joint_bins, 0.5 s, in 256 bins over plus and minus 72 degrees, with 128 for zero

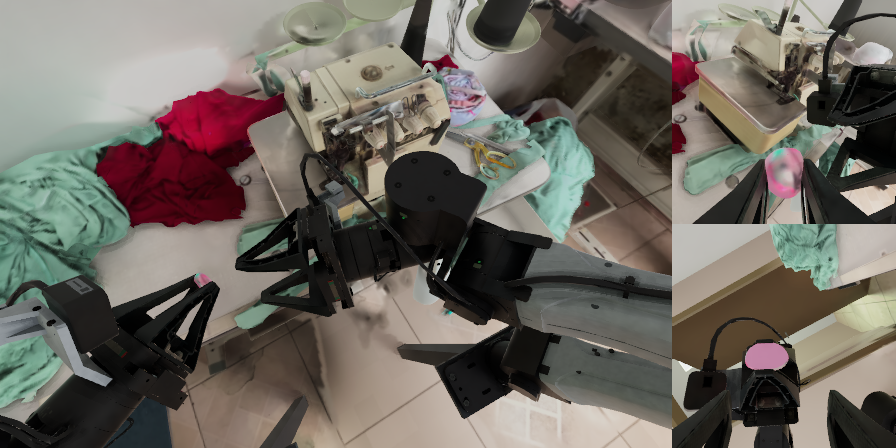R joints 31 70 33 24 -46 109, 234 53 236, 21 97 -15, -48 -3 -88, 58. L joints 7 47 34 -17 58 5, 248 117 242, 56 -78 -27, -70 -62 35, 23. Camera 141 6 548, 34 -15 -93, -42 -91 -1

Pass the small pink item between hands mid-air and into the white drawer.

128 128 128 128 128 128 152 128 128 128 127 128 128 46
